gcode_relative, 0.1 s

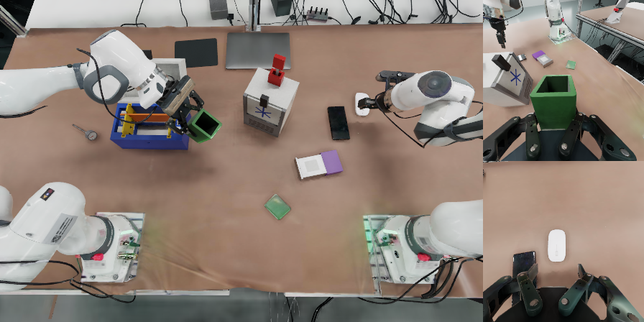R 478 -471 84, 34 -7 -94, -14 -99 2, 85. L 344 187 215, -30 -56 -78, -88 48 -1, 65. Camera -16 32 933, 31 2 -95, 0 -100 -2

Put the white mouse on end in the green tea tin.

T1 G91 G1 X0.9 Y-0.5 Z-1.5
T2 G91 G1 X0.0 Y0.0 Z0.0 A0.0 B0.0 C0.0 S25.9
